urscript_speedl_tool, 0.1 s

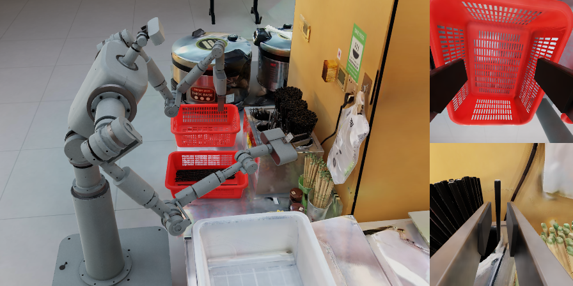R 370 1040 1551, 88 5 47, 43 35 -84, 18. L 22 1123 1985, 0 100 -1, 14 -1 -99, 88. Camera 1320, 0 56 83, 100 0 0

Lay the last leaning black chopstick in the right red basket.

speedl(in_tool([0.001, -0.001, 0.010, -0.02, -0.03, 0.00]), a=5) # right
rq_move(204) # right
speedl(in_tool([0.000, 0.000, 0.000, 0.00, 0.00, 0.00]), a=5) # left
rq_move(1) # left
